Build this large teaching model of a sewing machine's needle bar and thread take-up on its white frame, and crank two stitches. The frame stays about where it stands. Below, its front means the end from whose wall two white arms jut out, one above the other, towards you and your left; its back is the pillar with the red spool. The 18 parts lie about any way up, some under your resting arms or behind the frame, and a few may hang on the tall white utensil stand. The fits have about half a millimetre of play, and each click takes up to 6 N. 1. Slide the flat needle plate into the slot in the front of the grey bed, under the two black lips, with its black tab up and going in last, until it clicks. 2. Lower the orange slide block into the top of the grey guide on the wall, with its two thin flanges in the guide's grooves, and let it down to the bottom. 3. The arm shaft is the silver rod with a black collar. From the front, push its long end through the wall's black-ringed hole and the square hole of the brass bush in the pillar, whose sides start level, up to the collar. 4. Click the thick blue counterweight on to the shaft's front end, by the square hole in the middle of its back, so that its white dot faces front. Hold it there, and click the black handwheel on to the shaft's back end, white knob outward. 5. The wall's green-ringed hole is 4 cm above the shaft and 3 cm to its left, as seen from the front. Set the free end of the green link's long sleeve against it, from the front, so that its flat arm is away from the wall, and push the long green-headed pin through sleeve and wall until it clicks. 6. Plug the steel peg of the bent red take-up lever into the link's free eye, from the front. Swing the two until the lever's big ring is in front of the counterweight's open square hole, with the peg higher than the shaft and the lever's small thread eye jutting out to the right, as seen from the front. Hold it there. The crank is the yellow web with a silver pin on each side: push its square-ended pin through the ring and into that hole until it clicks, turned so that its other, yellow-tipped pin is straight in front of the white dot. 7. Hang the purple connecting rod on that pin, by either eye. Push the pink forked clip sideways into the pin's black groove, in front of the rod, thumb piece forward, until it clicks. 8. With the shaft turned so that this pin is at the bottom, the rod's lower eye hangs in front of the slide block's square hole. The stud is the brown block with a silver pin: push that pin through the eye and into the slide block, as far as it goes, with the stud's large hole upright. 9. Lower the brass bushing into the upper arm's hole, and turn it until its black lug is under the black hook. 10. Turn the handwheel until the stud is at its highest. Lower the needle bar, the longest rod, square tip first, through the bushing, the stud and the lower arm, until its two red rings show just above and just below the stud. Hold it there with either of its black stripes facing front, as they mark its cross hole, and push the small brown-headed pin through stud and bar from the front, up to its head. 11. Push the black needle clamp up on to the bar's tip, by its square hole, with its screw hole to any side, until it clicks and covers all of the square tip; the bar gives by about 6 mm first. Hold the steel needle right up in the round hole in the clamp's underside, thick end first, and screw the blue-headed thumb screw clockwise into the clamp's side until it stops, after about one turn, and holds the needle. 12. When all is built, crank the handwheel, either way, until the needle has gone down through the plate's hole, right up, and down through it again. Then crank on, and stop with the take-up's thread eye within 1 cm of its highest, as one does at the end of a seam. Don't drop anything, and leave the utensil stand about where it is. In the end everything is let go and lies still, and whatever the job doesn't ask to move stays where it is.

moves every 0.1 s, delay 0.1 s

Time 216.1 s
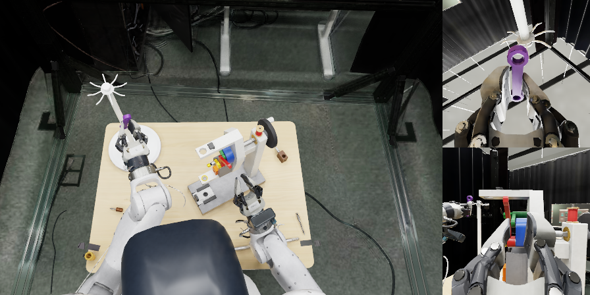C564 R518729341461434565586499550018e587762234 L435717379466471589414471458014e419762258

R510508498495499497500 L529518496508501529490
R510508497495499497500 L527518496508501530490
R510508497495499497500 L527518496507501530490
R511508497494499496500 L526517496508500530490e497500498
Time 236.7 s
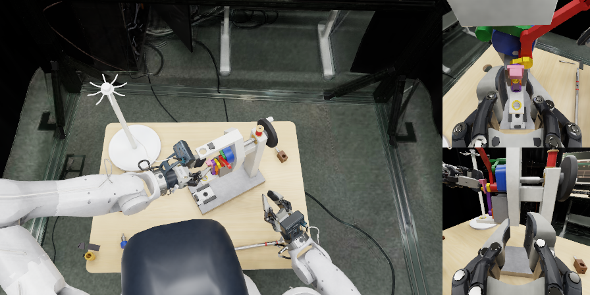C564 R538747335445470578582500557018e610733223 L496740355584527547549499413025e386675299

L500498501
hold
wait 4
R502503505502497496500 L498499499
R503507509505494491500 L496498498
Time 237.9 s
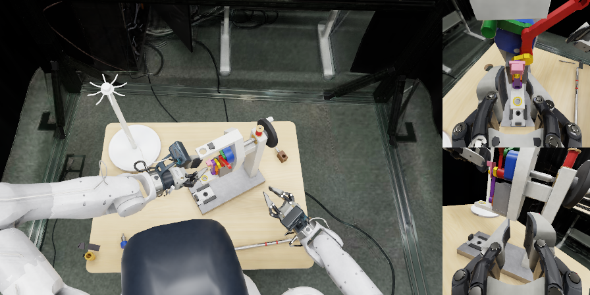C564 R539753339426475562567471568020e613733234 L493738354584526547549500413025e383675296

R511512522516486478509 L491497494
R512510524516487478506 L491496494
R512509524517486478508 L490496494
R511508524517486479505 L490496494500501499500
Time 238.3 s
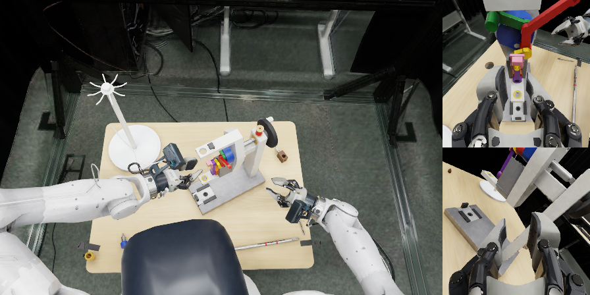C564 R543760347407495536530434569031e612736250 L488737352584526547549500413025e379674292

R512507525516486479510 L488497497501503496500
R511507524516486479508 L486498501502504494500e488511491
R512507525517486479505 L483503507502504494500e490516494
R511507525517486479500 L484504510502505493500
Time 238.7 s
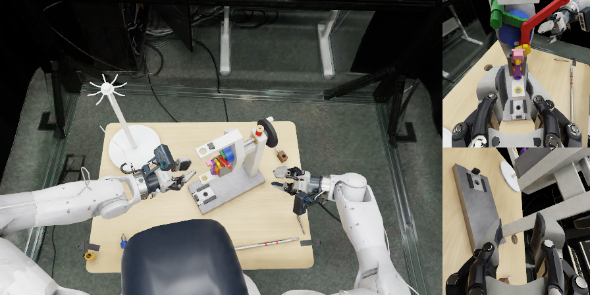C564 R548766354403520516492416554040e608737266 L484736351589519542543499410025e376677290

R512507526516486479500 L484507512503505492500
R511507525516486479500 L483510512503505491500
R512508525516486479500 L482513510502505491500
R512509525516485478500e489474535 L482513509503505492500
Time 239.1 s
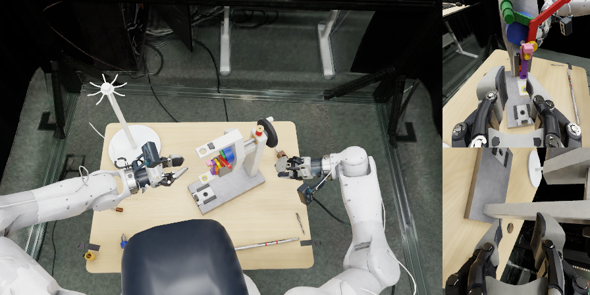C564 R553772363412548504455415529040e603733281 L477739355594505535535497406025e376684291

R512509525516485478500e490470533 L481513507503505493500
R514511525516485477500 L481513505502505493500
R514513525516485477500 L481513503502505493500
R513512525516485478500 L481512502502505493500e503523503
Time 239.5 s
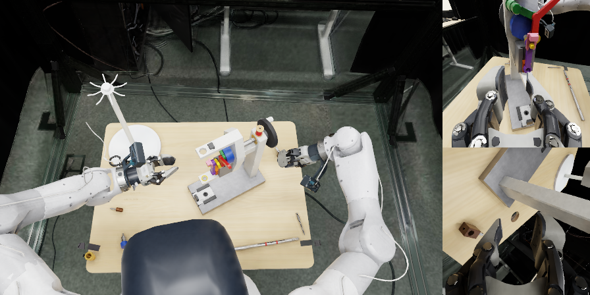C564 R559777371429571500429429502040e599725292 L470743356596495528528498404025e377690294

R513513525516485478500 L482511501502504494500e502522501
R512514525515485479500e491480515 L483509501502503494500
R511516524515485479500e493480513 L485508499502503495500
R515519523515485476500 L485508499501502496500
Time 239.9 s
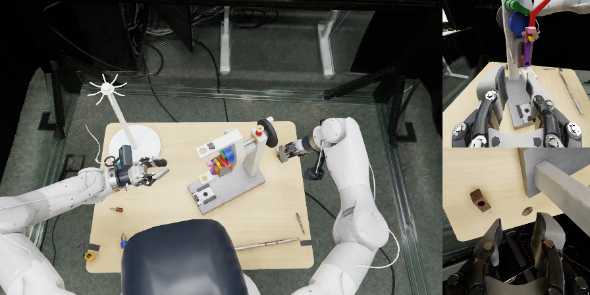C564 R564783382454589506414457472040e594719299 L463746356597485522522499402025e379697295

R511520520514485478500 L486507499501502497500
R508521517513485480500 L488506498501502497500
R507524512510489483500 L489506499501502497500e498517495
R504526508507492487500 L489506499501502497500e497519493
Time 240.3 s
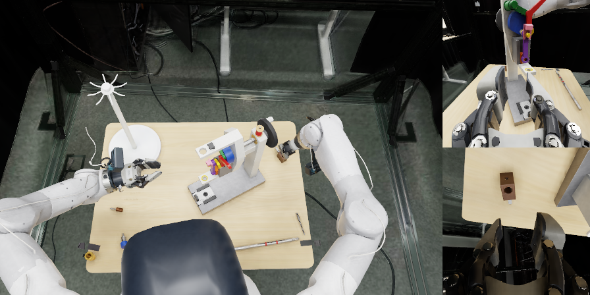C564 R568792391481596519415494448040e592711302 L458750355597480517517499401025e379702295

R502516503503496493500 L492501502
R503506500500498497500 L498499502
R501499501
hold
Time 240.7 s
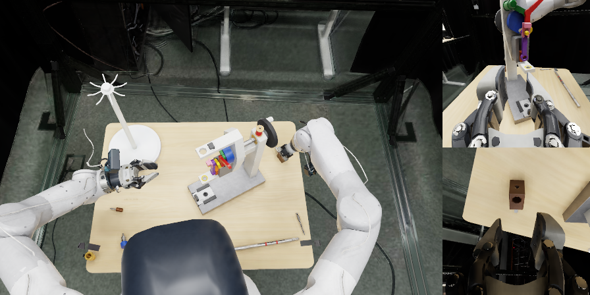C564 R569796392486597521417500445040e590708304 L456750355596478517517500401025e379706294

hold
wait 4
R500504501500501500500
R499508502500502500500
R498515504500503500500
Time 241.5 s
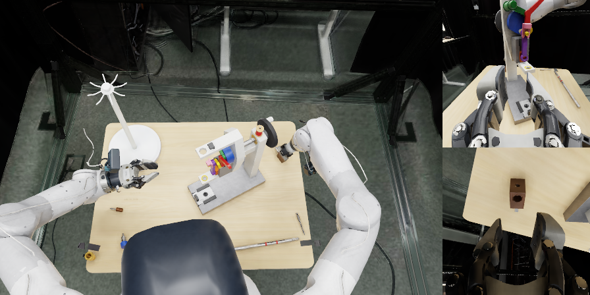C564 R569797392486597521416500445040e589708305 L456750355596478517517500401025e379706294

R498518504500504500500e486501508
R498515502500503500500e487497508
R504511502
R503509503
